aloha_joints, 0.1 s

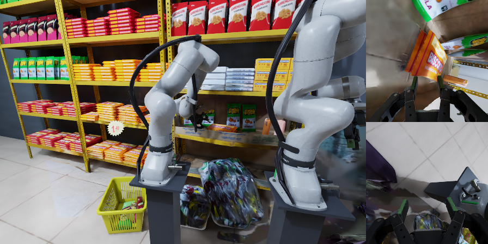R joints -49 -14 0 -157 -26 120 104, 131 -578 682, -50 -1 -87, -64 68 36, 82. L joints -55 37 51 -133 -117 111 55, 566 122 612, 40 -74 -53, 26 -47 85, 47. Camera -731 19 1032, 93 22 -29, 23 -97 -1
[-0.958, 0.648, 0.882, -2.314, -2.048, 1.930, 0.961, 0.51, -0.851, -0.245, 0.001, -2.740, -0.461, 2.094, 1.819, 0.91]

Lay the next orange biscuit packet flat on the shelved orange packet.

[-1.021, 0.511, 0.973, -2.366, -1.934, 1.990, 0.921, 0.51, -0.851, -0.245, 0.001, -2.740, -0.461, 2.094, 1.819, 0.91]
